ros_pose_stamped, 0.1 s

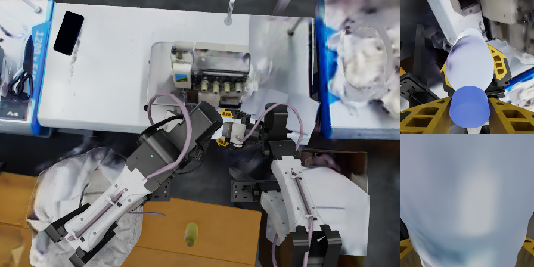R 232 -63 445, 22 89 -39, 96 -13 26, 67. L 203 -15 568, 22 -32 -92, 87 -36 33, 29. Camera 161 -9 1166, 7 1 -100, 0 -100 -1
right_pose: {position: {x: 0.2319, y: -0.0631, z: 0.4446}, orientation: {x: -0.578, y: -0.600, z: -0.479, w: 0.275}}
right_gripper: {position: 0.0667}
left_pose: {position: {x: 0.2033, y: -0.0150, z: 0.5680}, orientation: {x: 0.823, y: 0.532, z: 0.004, w: 0.198}}
left_gripper: {position: 0.0294}

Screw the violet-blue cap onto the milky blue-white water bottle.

right_gripper: {position: 0.0259}
left_pose: {position: {x: 0.2015, y: -0.0168, z: 0.5638}, orientation: {x: 0.823, y: 0.529, z: -0.001, w: 0.206}}
left_gripper: {position: 0.0000}
